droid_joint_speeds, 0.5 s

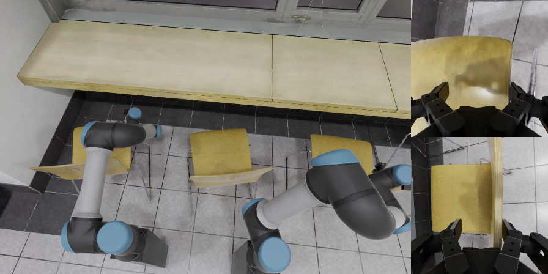R joints -249 -67 111 -152 -78 28, 391 -814 87, 30 -22 -93, -95 6 -32, 56. L joints -176 -12 68 -152 -61 -5, 743 598 -274, 7 49 -87, 19 -86 -47, 85. Camera -101 -55 1213, 49 5 -87, 10 -99 0

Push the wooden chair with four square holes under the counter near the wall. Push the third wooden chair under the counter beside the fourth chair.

[0.13, 0.16, -0.26, 0.07, -0.04, 0.13, 0.34, 0.12, 0.07, -0.21, 0.18, 0.01, -0.06, 0.00]
